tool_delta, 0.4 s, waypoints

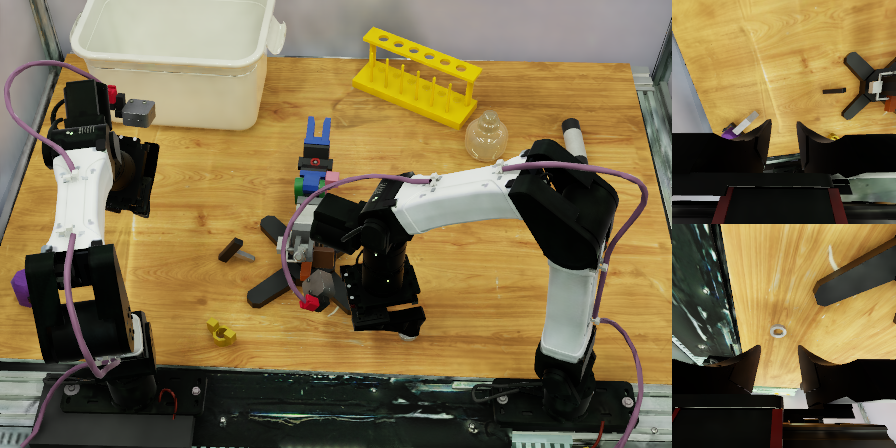R 99 1147 792, -1 100 1, -20 -1 98, 56. L -303 1040 915, 11 82 56, 98 0 -19, 39. Camera 1199, 0 77 64, 100 0 0

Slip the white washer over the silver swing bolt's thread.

R498497531501498500501 L500500500500500500501
